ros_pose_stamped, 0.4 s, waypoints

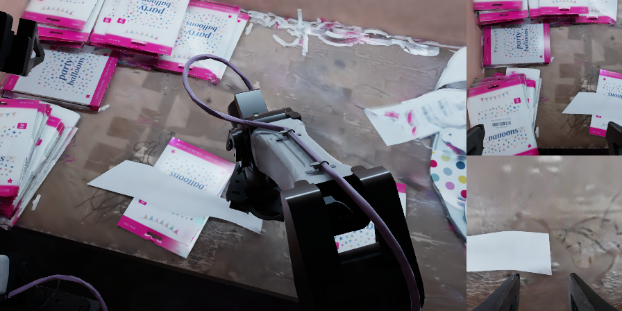R 242 -92 48, -1 -1 -100, -3 -100 1, 35. L 274 277 312, 48 1 -88, 1 -100 0, 90. Camera -78 -127 833, 46 12 -88, 25 -97 0
right_pose: {position: {x: 0.2422, y: -0.0916, z: 0.0482}, orientation: {x: 1.000, y: -0.015, z: -0.004, w: 0.005}}
right_gripper: {position: 0.0349}
left_pose: {position: {x: 0.2736, y: 0.2771, z: 0.3122}, orientation: {x: -0.969, y: -0.007, z: -0.248, w: 0.003}}
left_gripper: {position: 0.0896}

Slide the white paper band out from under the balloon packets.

right_pose: {position: {x: 0.2447, y: -0.0887, z: 0.0239}, orientation: {x: 1.000, y: -0.019, z: -0.006, w: 0.006}}
right_gripper: {position: 0.0342}
